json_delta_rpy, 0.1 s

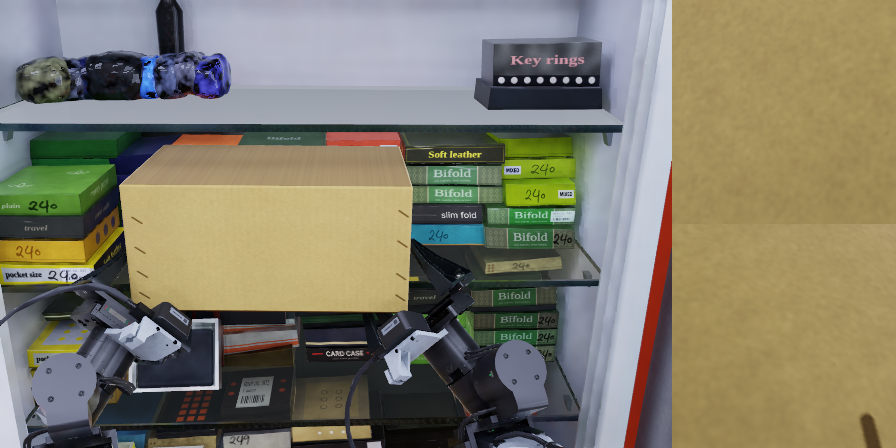R 264 -60 467, 47 62 63, -21 -62 76, 93. L 247 215 467, 75 -37 54, 21 -64 -74, 93. Camera -477 -9 799, 94 2 -34, 2 -100 0

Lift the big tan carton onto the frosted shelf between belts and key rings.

{"right": {"position": {"x": -0.5, "y": 0.4, "z": 0.1}, "rotation": {"roll": -0.1, "pitch": 0.2, "yaw": 0.0}, "grip": 0.94}, "left": {"position": {"x": 0.0, "y": -0.5, "z": 0.4}, "grip": 0.94}}
